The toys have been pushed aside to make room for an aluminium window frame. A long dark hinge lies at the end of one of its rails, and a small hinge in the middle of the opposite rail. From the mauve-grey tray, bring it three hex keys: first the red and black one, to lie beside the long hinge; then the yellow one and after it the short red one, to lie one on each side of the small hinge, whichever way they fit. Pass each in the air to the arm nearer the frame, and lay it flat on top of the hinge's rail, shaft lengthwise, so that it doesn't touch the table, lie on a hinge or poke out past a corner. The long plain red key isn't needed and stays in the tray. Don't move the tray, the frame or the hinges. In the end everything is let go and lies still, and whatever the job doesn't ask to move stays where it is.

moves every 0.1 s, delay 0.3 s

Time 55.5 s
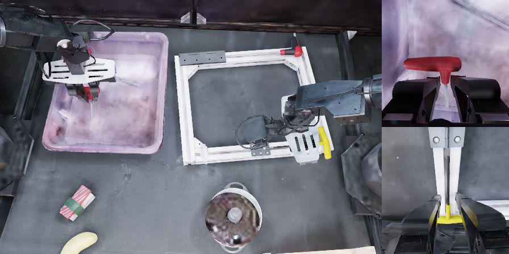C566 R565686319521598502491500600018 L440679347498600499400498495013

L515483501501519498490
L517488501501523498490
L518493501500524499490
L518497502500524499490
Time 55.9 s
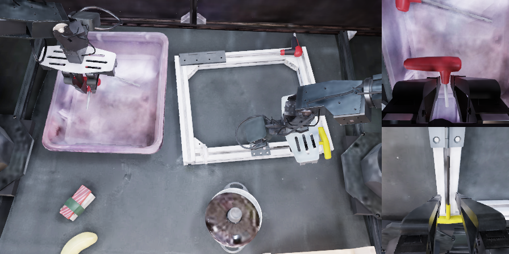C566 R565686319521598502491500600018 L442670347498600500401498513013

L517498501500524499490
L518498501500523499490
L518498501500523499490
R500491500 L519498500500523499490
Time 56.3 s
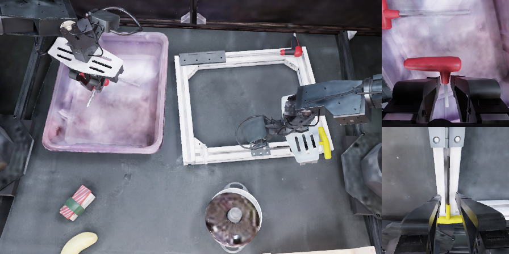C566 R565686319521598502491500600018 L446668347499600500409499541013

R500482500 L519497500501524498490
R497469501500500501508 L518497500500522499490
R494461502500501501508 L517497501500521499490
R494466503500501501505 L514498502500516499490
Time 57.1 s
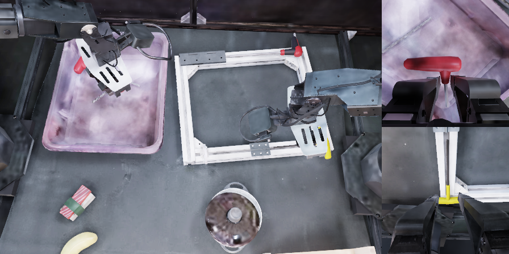C566 R565674319522598502492500600026 L454668346498600500442499581013

R477484520500520500500 L518497500500523498490
R477489520500520500500 L518497500500523498490
R477492521500520500500 L519497500500523498490
R476493520500520500500 L519497500500523499490
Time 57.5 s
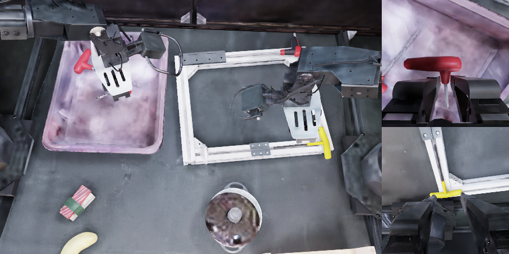C566 R560666323522597498508500600032 L458668346498600501466499594013

R476494520500519500500 L519497499500524499490
R476494521500519500500 L519497499500524498490
R476494521500520500500 L519497499500523498490
R476493521500520501500 L519497499500523498490
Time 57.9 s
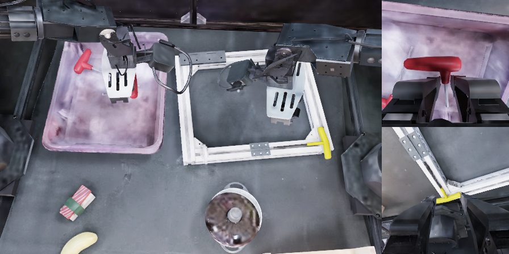C566 R553664329523597492532500595032 L462668346498600501494499600013

R477492521500520501500 L519497500500523498490
R476492521500520501500 L519496500500523498490
R477493522500520501500 L518496499500523499490
R477493522500520501500 L518496499500523498490
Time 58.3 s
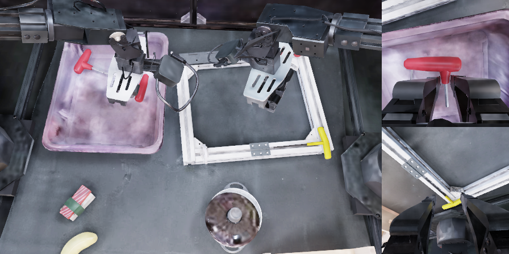C566 R546663335522597487553500585032 L466668345498600501523500597013

R477492522500519501500 L519497499500524498490
R477492521500519501500 L519497499500524498490
R477491521500519501500 L519497499500523498490
R477491522500520501500 L518497499500523498490
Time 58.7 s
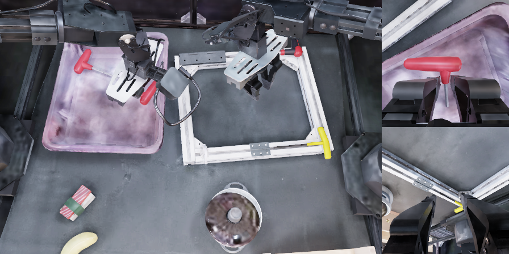C566 R538662341519596481572500570032 L471668345498600501550500587013

R477491523500520501500 L519496499500523498490
R478491523500520501500 L519496499500523498490
R478491523500520501500 L519496499500523498490
R478490523501519502500 L518496498499523499490
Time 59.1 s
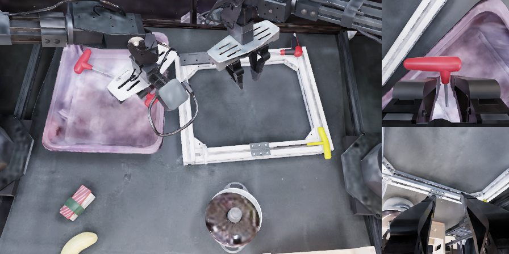C566 R531661347515596476586499551032 L475668344498600502573500569013

R477490523501519502500 L518496499500523498490
R477489523501519502500 L518496498500523498490
R475490520500520502500 L519496498500523498490
R472491519500520502500 L519496498499524498490
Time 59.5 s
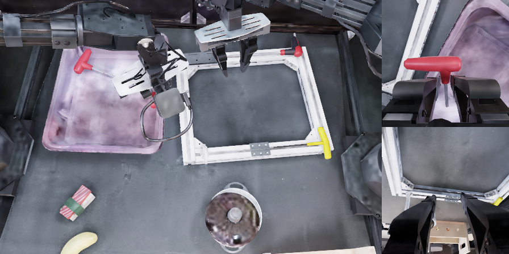C566 R524661353510595472596499529032 L480668344498600502589501545013

R470493512500516502500 L521495500499524498490
R468493506501513503500 L524496501499523498490
R467494499501509503500 L532496505500518498490
R468495492501505502500 L537495509500514498490
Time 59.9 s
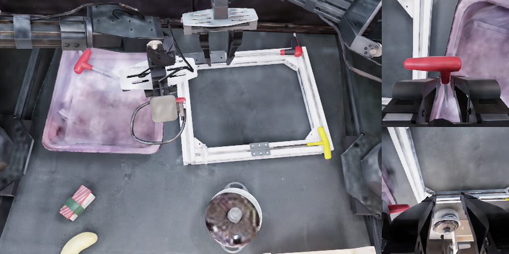C566 R515660359504595469600498506032 L484668343499600502599501517013

R477494492502501502500 L529495507499508498490
R483494493502500503500 L523495506499504498490
R486493495502500503500 L522494507
R490499496502501503500 L517495505
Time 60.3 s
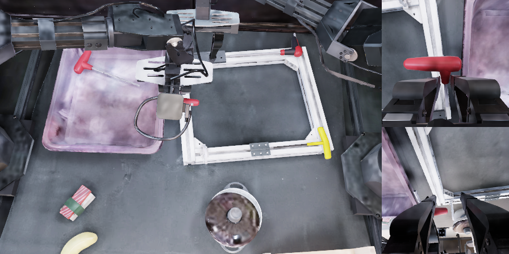C566 R505662358500595468600498495032 L493669345499600502600501496013

R493502495501500503500 L511494503
R496504496 L506494502
R498502497 L504494502
R499500497 L504494502
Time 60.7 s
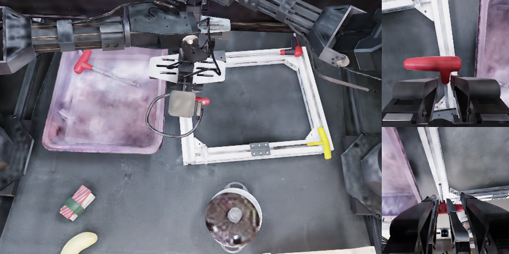C566 R501663356500595469600499496032 L499669346499600502600502494013

R500498499502500502495 L503495502
R499496499502500502495 L502497502
R499495499502500502500 L501497502
R499495500502500503500 L501498501
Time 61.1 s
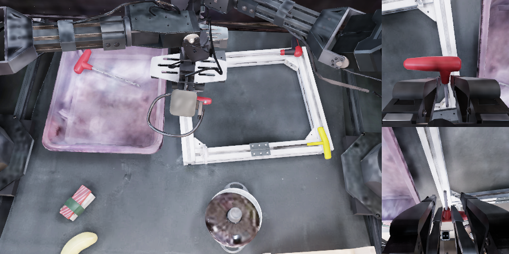C566 R500668354500595468600498495031 L500668346500600501600500493013

R499493500502500503500
R499490501502500503500
R499487501502500503500
R499486502502499503500
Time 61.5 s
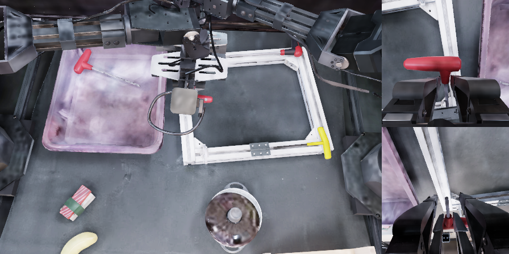C566 R500671353500595468600498495028 L500668346500600501600500494013

R499485503502500503500
R498485503502500503500
R498487502502499503500
R499492502
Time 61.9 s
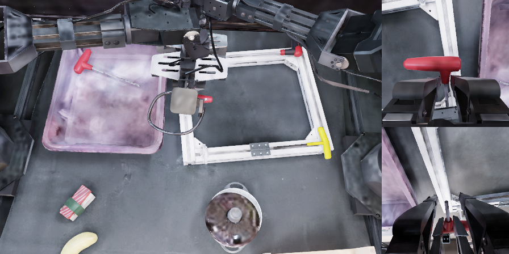C566 R501672353500595468600498495028 L500667346500600501600500493013

R499495501
R499497501
hold
R499498502
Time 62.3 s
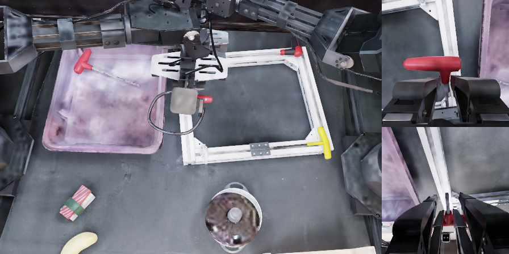C566 R500669353498595469600500495028 L500667346500600501600500493013

R500499501
hold
hold
hold
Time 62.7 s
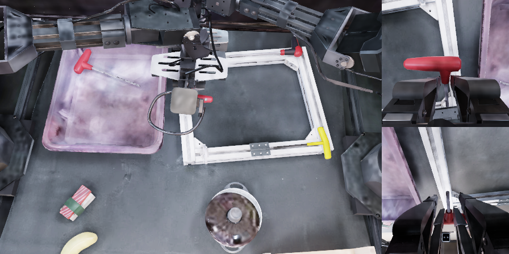C566 R500668353498595470600501495028 L500667346500600501600500493013

R501500501500501499494
R500498500500501499494
R500498500500501500474
R499499500500500500477
R499499500500500500489
hold
